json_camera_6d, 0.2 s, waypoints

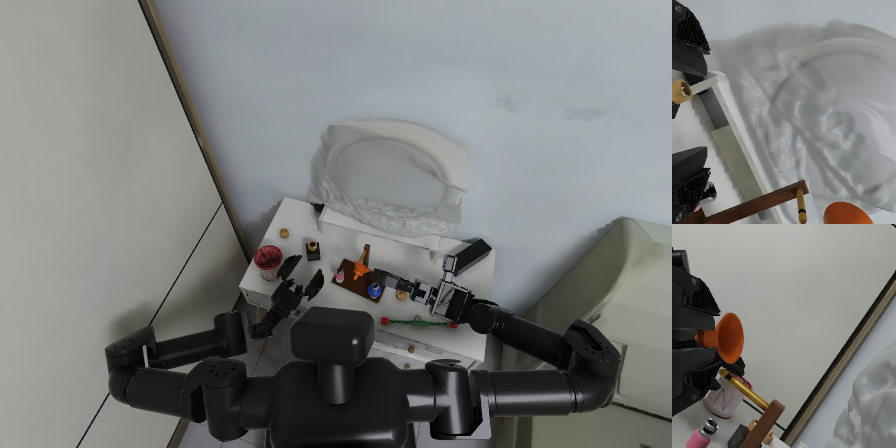R 111 142 1097, -93 -35 11, 12 -1 99, 16. L -80 122 1203, 52 -74 43, 81 59 4, 64. Camera 1175, -2 -57 -82
{"right": {"position": [0.111, 0.142, 1.097], "rotation": [0.341, -0.938, -0.053, 0.123, -0.011, 0.992], "gripper": 0.016}, "left": {"position": [-0.080, 0.122, 1.203], "rotation": [0.283, -0.333, -0.900, 0.809, 0.586, 0.037], "gripper": 0.064}}

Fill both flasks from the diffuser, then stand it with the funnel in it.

{"right": {"position": [0.121, 0.142, 1.108], "rotation": [0.252, -0.945, -0.207, 0.149, -0.174, 0.973], "gripper": 0.000}, "left": {"position": [-0.079, 0.123, 1.236], "rotation": [0.226, -0.458, -0.860, 0.881, 0.472, -0.020], "gripper": 0.064}}
